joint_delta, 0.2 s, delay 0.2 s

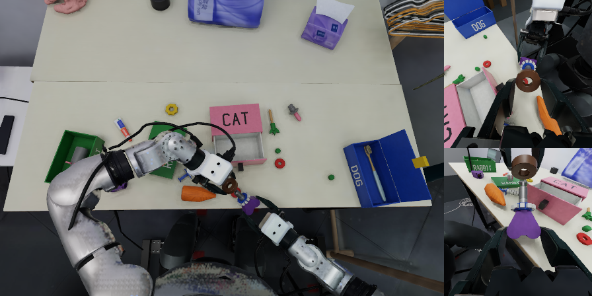R joints -5 -75 58 -31 31 -12 -4, 189 -61 40, 51 75 -42, 85 -51 13, 51. L joints -73 61 -77 -6 -50 4 -61, 226 17 107, -27 -73 -63, -94 35 -1, 40. Camera 146 34 691, 27 2 -96, 19 -98 3

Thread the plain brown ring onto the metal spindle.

R500500500500500500500459 L555478509563491418470460
